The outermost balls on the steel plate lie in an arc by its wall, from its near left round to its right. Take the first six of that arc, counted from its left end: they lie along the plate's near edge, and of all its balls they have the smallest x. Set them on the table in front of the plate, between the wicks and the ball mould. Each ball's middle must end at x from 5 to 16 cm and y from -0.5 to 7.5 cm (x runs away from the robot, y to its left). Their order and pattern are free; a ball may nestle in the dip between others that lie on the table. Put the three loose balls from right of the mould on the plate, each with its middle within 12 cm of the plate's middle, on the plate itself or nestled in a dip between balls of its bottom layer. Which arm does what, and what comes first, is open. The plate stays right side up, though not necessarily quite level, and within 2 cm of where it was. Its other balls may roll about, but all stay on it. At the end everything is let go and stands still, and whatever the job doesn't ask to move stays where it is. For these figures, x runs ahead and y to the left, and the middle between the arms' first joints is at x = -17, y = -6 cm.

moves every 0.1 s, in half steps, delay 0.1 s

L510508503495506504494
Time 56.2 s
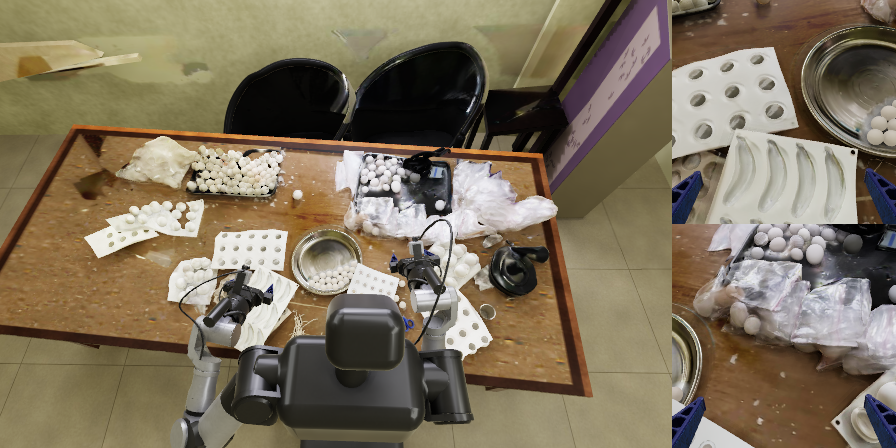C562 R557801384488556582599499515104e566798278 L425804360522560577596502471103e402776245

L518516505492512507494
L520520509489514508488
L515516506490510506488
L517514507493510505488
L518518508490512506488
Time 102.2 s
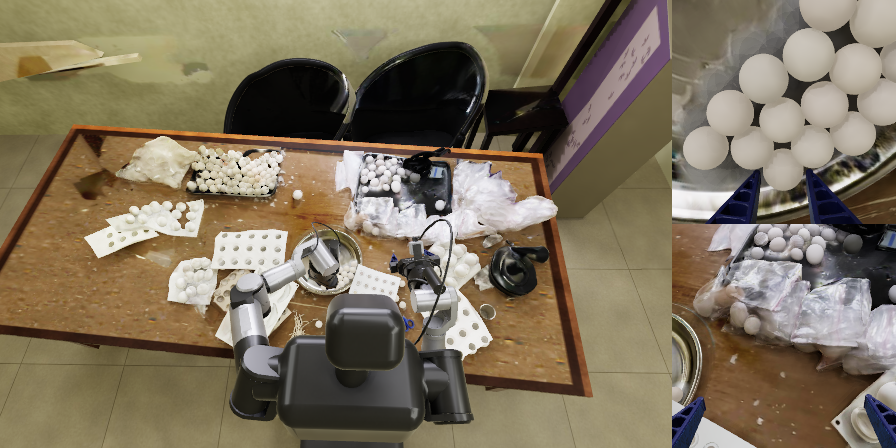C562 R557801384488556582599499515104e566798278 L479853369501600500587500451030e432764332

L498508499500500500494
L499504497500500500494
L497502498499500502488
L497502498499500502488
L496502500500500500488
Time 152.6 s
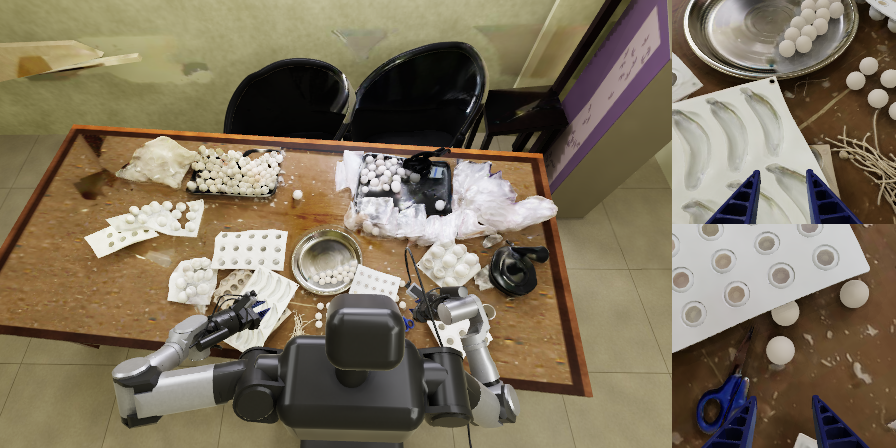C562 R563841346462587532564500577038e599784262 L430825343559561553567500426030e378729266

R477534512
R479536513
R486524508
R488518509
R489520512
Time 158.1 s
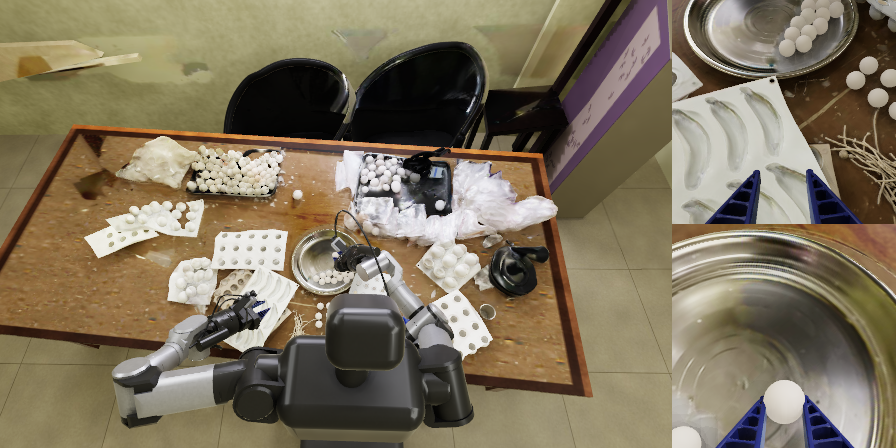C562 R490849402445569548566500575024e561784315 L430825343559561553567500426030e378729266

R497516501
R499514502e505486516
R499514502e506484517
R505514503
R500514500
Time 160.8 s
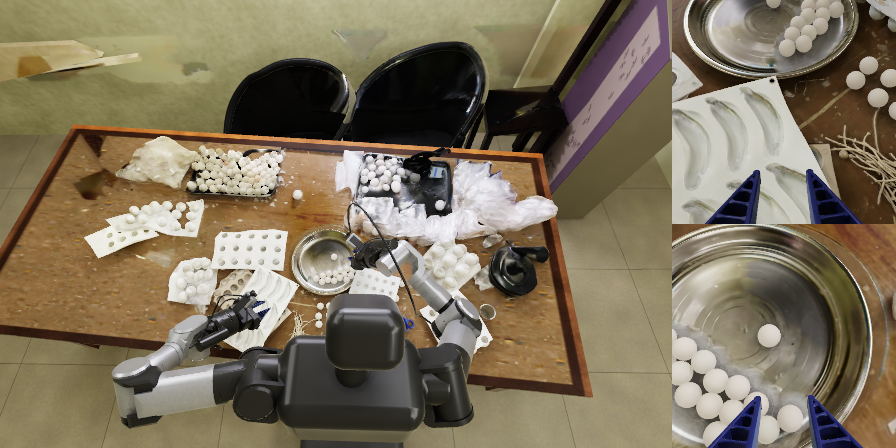C562 R509831393447575540559499580032e584776315 L430825343559561553567500426030e378729266

R562506471496494495500
R566510473496496495500
R566508473497494494505
R568510469497494494505
R564510472496494495500
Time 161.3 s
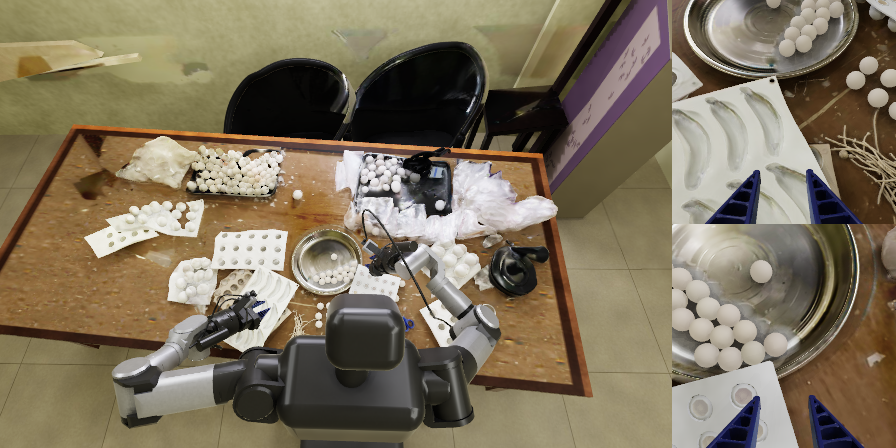C562 R526833386449578535554499584036e596773309 L430825343559561553567500426030e378729266

R565512470496494495500
R567510471497496494500
R567510471497496494500
R564508472496494495500
R567508471496494495500
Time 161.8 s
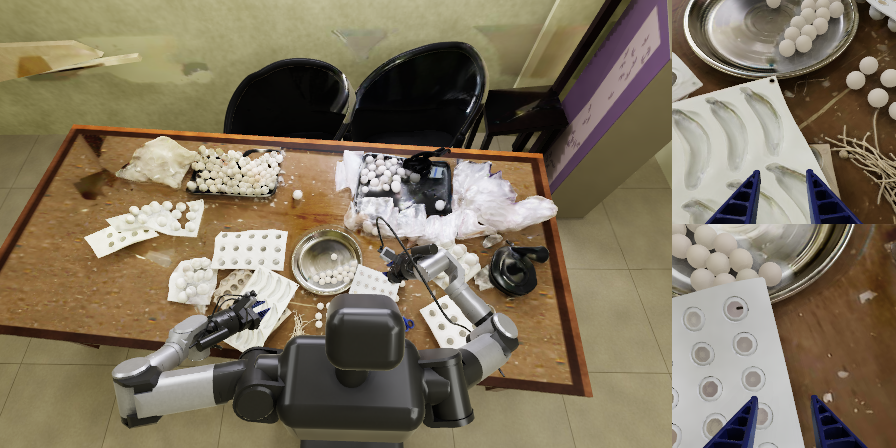C562 R542835379450582529549499587036e605769302 L430825343559561553567500426030e378729266

R567510471497496494500e524492470
R564512472497496494500e521494471
R556510474496496495500
R550510480496496495500
R541510484
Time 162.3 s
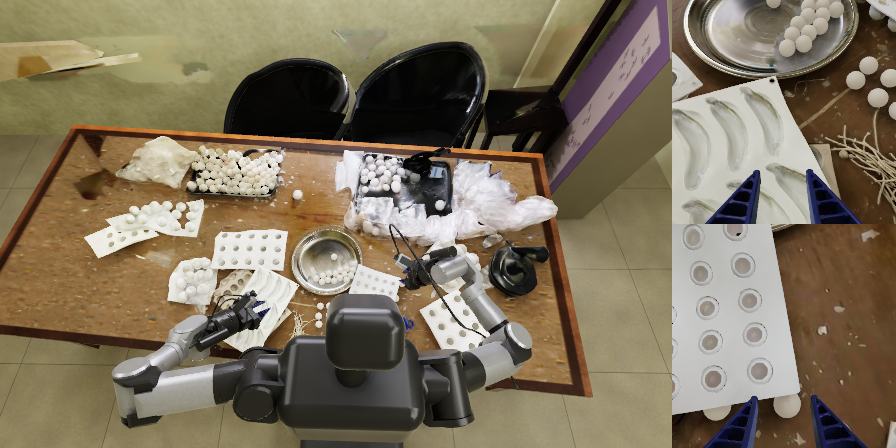C562 R556837372453585524545499589036e611766296 L430825343559561553567500426030e378729266

R529508489
R520514493499498497500
R515518494
R512518495497498498500
R508516493
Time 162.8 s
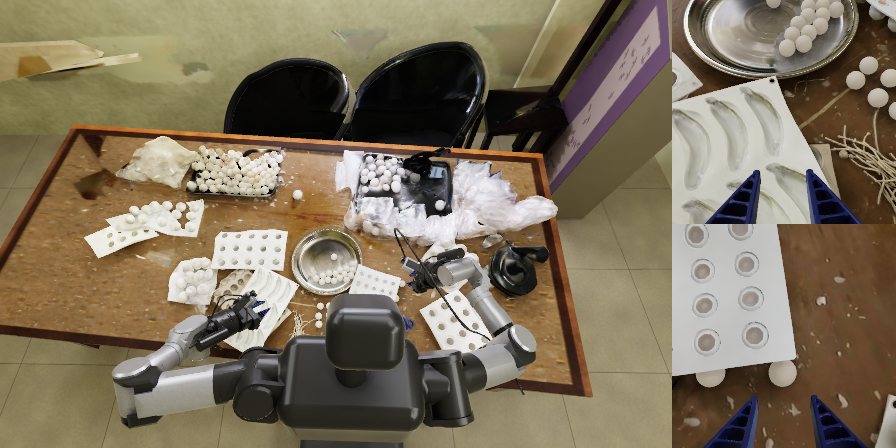C562 R561840370454586523543499590036e612765294 L430825343559561553567500426030e378729266

R506512497
R506512497
R506514494498500499500
R506514494
R505510496499498497500
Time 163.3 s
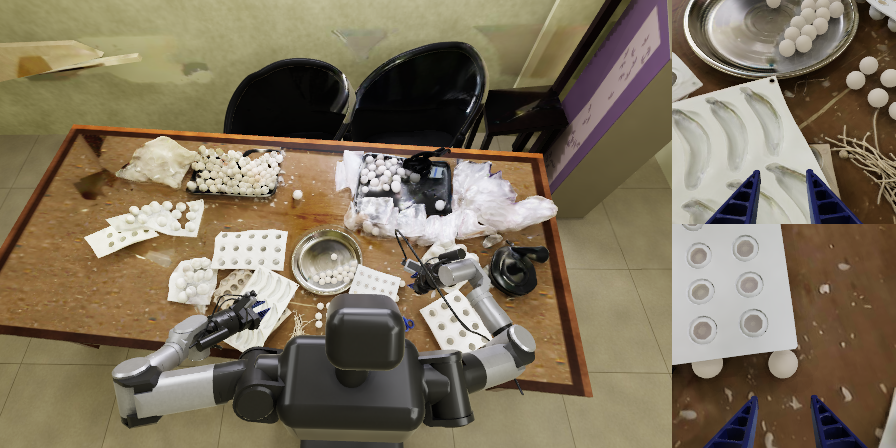C562 R563842370454586522542500591036e612766294 L430825343559561553567500426030e378729266

R504506497
hold
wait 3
R492518502
R483534506
R480536507
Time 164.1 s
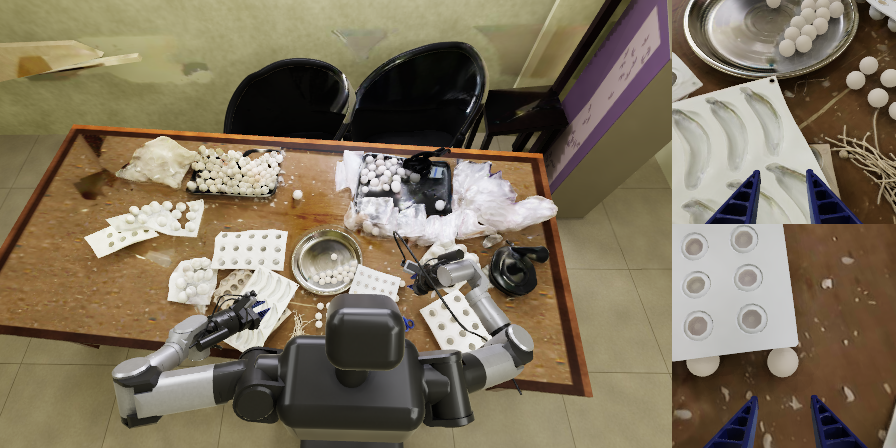C562 R561847370455587521542500591036e610768295 L430825343559561553567500426030e378729266

R486530508
R489524508
R491518504
R493514505
R494512503
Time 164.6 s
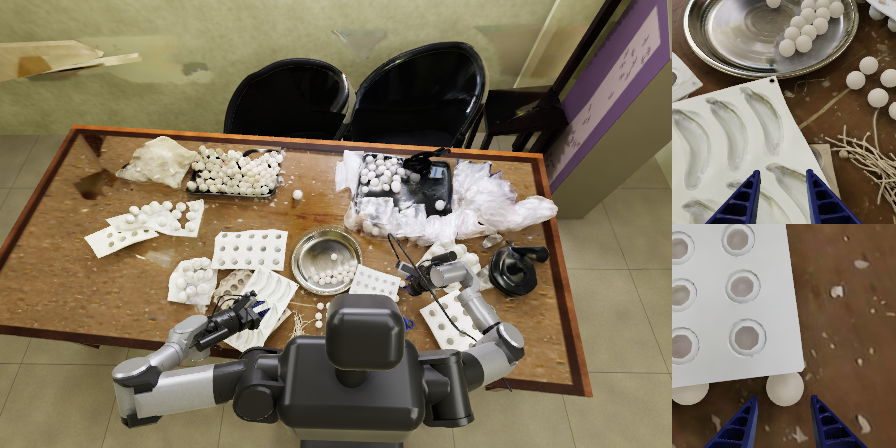C562 R558852371455587521542500591036e607771297 L430825343559561553567500426030e378729266

R494510503
R496510503
R496510503
R495512502
R495508502
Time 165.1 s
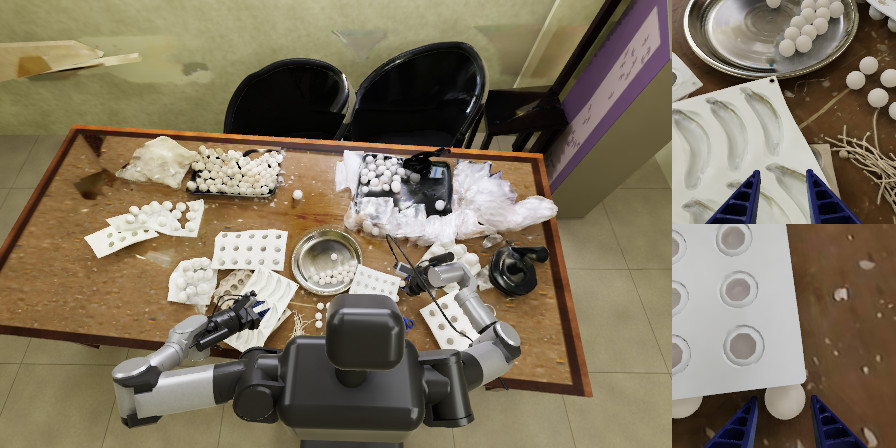C562 R557855372455587521542500591036e605772298 L430825343559561553567500426030e378729266

R499504502499500502494e502492508
R501500503500500500494e505488507
R503500502501500498488
R500500500500500500488
R500500500500500500488
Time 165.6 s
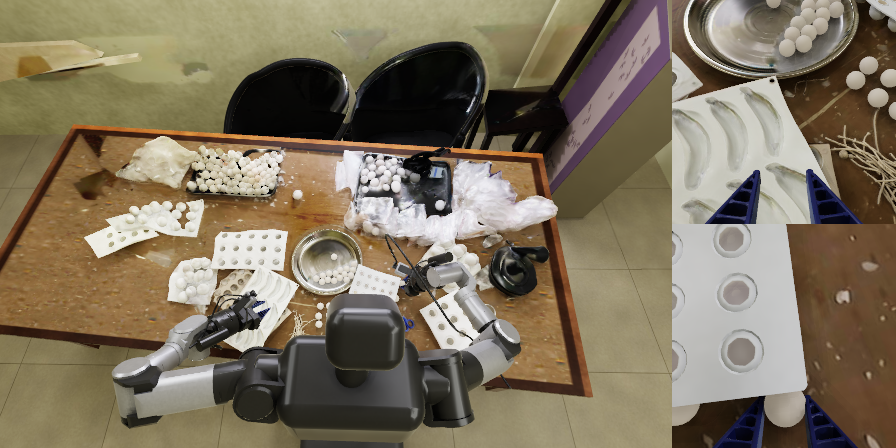C562 R557855372455587521542500591025e605771299 L430825343559561553567500426030e378729266

R500500500500502500488
R500500500500500500494
R501500498500500500494
R501502498500500500494
R501500498500500500504
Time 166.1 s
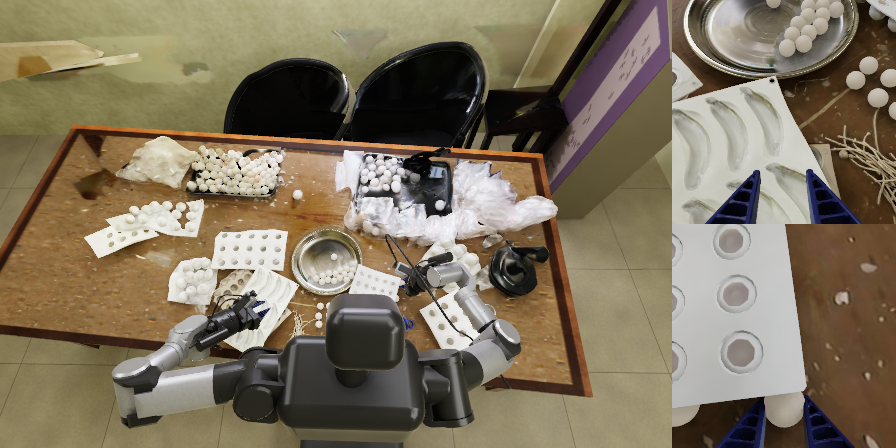C562 R557855372455587521542500591025e607770298 L430825343559561553567500426030e378729266

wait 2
R514484496
R525468491
R540444490
R545428484500502500500
R506424497502506501500
R458430506503508504500
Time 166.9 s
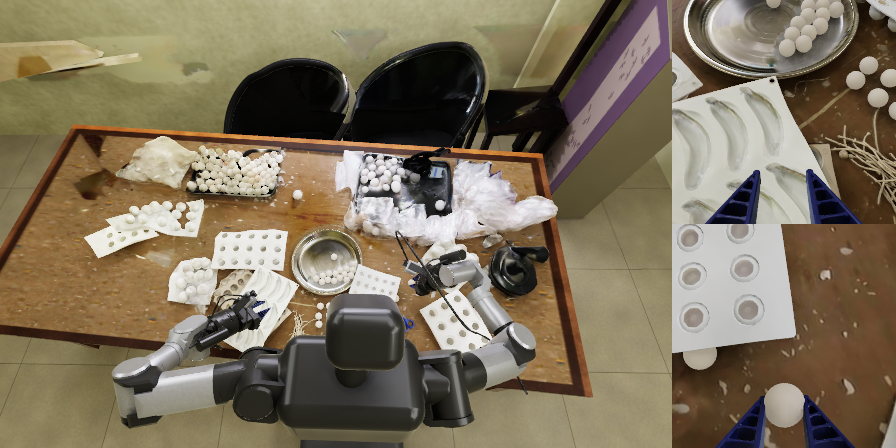C562 R564841369456587522545501589025e612765296 L430825343559561553567500426030e378729266

R429456513504506505500
R430478518505504503500
R428492515503502504500
R431490517503504504500
R428490517503506504500
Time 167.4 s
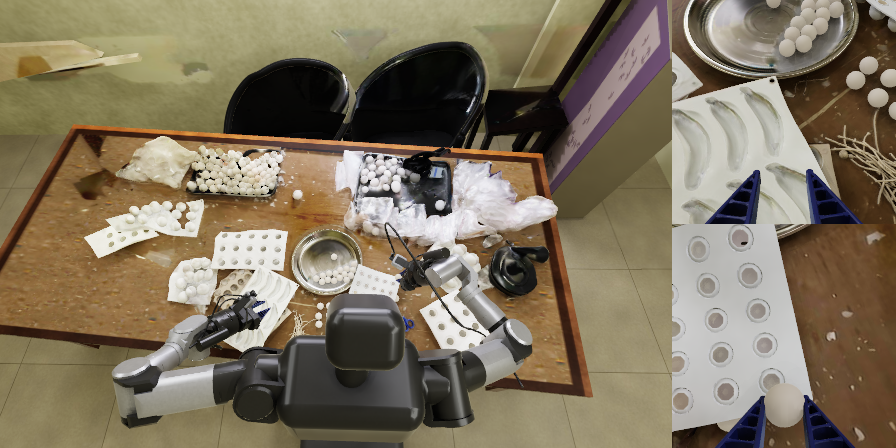C562 R547836373454585527550500586025e609766299 L430825343559561553567500426030e378729266

R429490516503504504500
R429490516503504502500
R428492517503506502500e458530522
R428490515503504504500e456530521
R429490516503504504500
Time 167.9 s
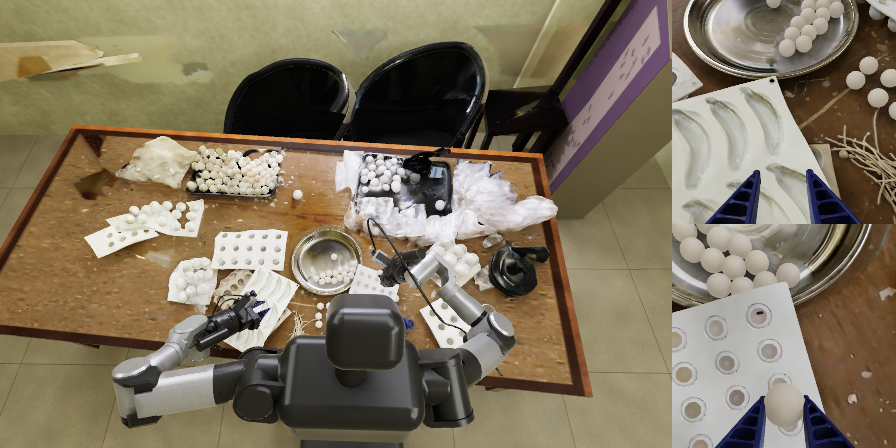C562 R530834377454583531555500583025e600772305 L430825343559561553567500426030e378729266

R430490518503504504500
R432492515503504504500
R436492517503506502500
R429492516501506503500
R431492517501504503500
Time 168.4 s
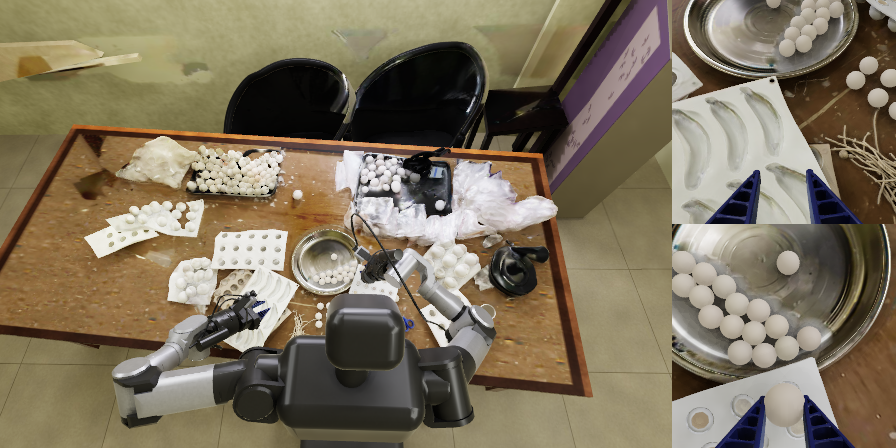C562 R513832380454582535560500580025e588776311 L430825343559561553567500426030e378729266

R435492518503506502500
R431494517503506502500
R430494514501504503500
R434496516501506503500
R433498517503508504500e436510512
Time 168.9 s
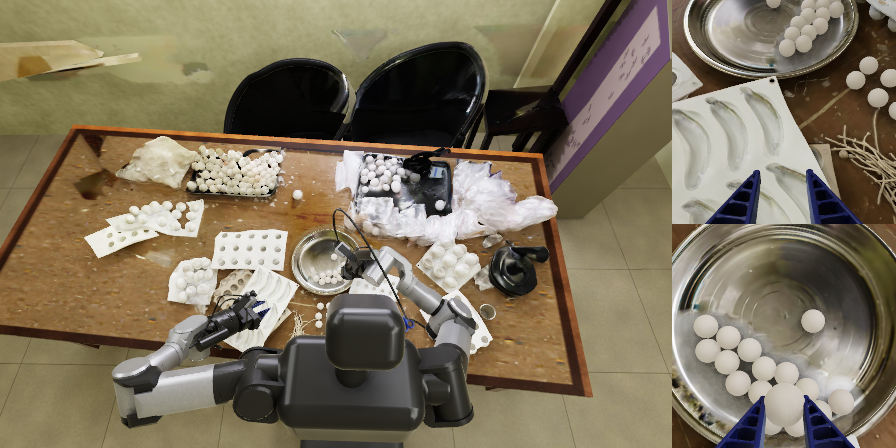C562 R496831385454580539564500577025e575779317 L430825343559561553567500426030e378729266

R432500515503506504500e439506511
R439516514
R443532516
R448538510
R463546509
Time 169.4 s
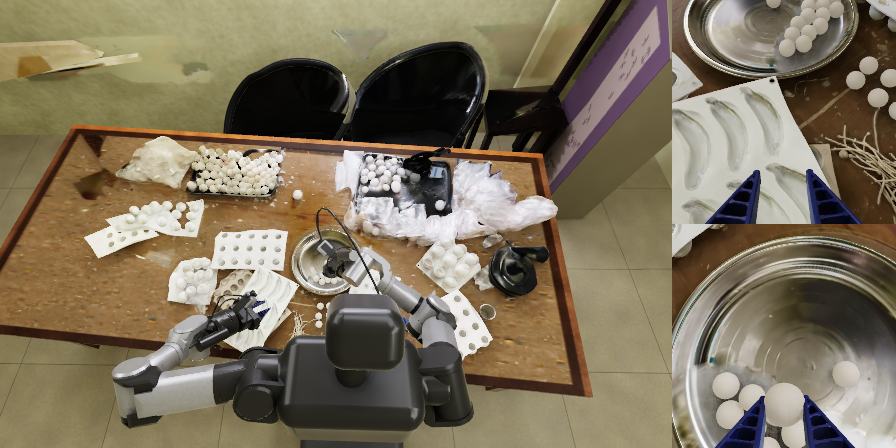C562 R479838388454579541566500575025e561779319 L430825343559561553567500426030e378729266

R476554507
R484552505e483490509
R486540504e488486514
R494530506
R495526502
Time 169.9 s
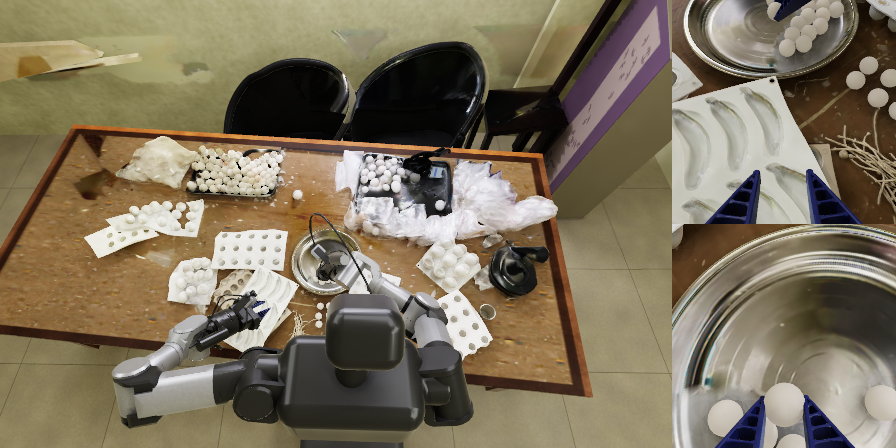C562 R476848389454579541567500575025e555778320 L430825343559561553567500426030e378729266

R493520501
R496518503
R495514502e498486512
R495510502e500484516
R500508504
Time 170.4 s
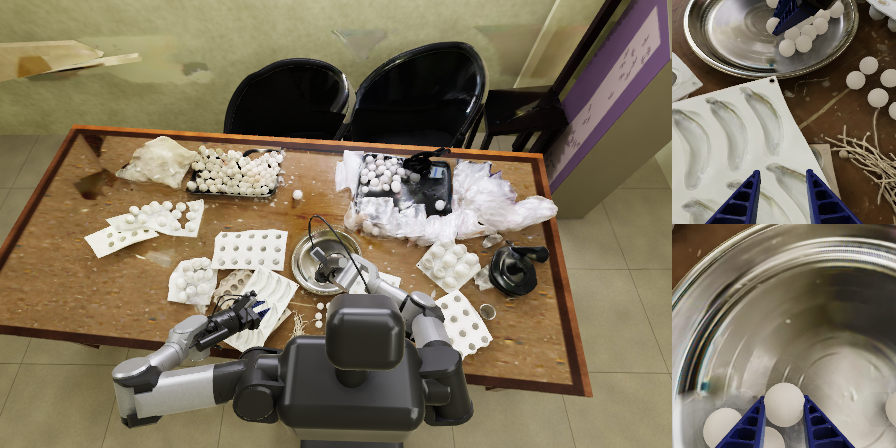C562 R474852389454579541566501575025e553778321 L430825343559561553567500426030e378729266

R501510503
R496510503
R496506500
R497500501500502500514e501490510
R497498501500502500507e501490510
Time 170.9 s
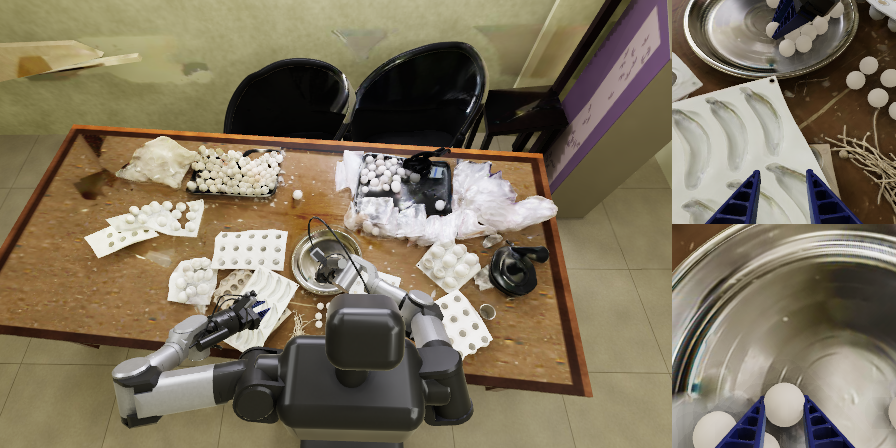C562 R474854389454579541567501574029e553777322 L430825343559561553567500426030e378729266

hold
hold
hold
hold
hold
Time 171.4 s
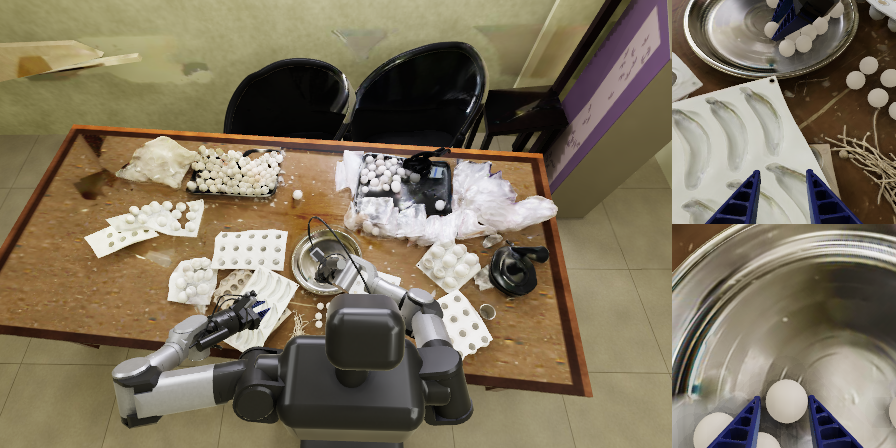C562 R474854389454579541567500574032e554776323 L430825343559561553567500426030e378729266

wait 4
R505480498
R511458497
R519428495
R523408492502498501500
R543408485502492501500
R559420476502488501500
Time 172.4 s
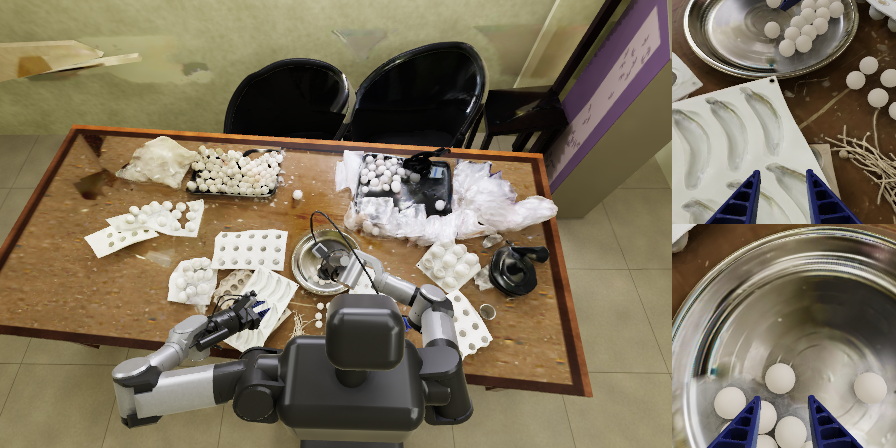C562 R480837387454579540566500575032e565773324 L430825343559561553567500426030e378729266

R570456473502488501500
R565484470500490500500
R564500472498492499500
R563500473500492500500
R567506471500492500500
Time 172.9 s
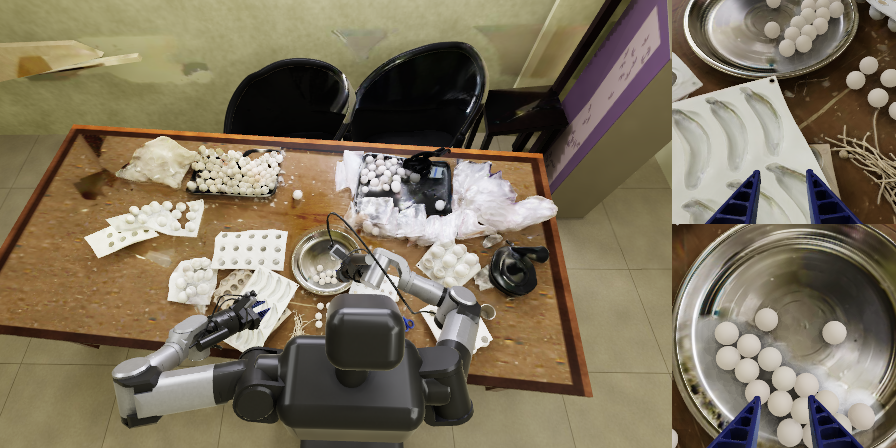C562 R497831380451579536558500581032e584769321 L430825343559561553567500426030e378729266

R567508471500492500500
R566508473500492500500
R566506473500492500500
R566506473500494500500
R566508473500494500504
